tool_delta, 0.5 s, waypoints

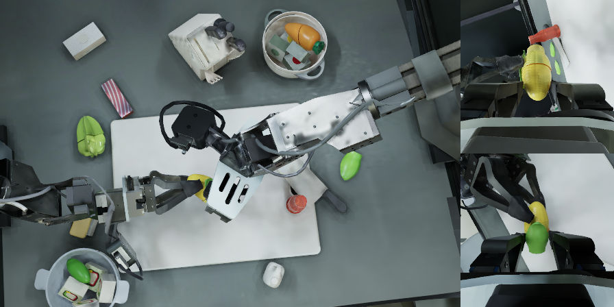R -17 728 90, -40 90 -17, 41 34 85, 31. L -55 735 101, 97 19 13, -22 93 29, 30. Camera 846, 0 98 20, 100 0 0

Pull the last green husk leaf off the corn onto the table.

R499500472500500499494 L500501500500500500470
